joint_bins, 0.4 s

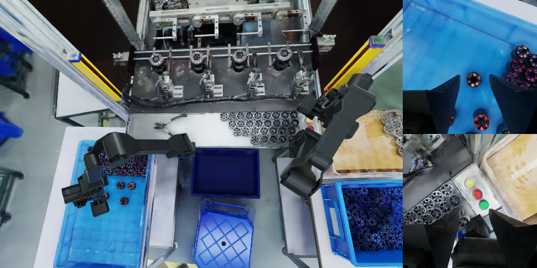R joints -35 42 42 -84 -4 0, 82 -267 248, 12 -1 -99, -56 -83 -6, 43. L joints 116 120 62 -2 0 0, -198 626 91, -22 45 -87, 90 43 0, 45. Camera -187 64 1022, 28 11 -95, 3 -99 -11

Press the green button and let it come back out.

72 138 112 131 126 128 129 128 128 128 128 128 128 132
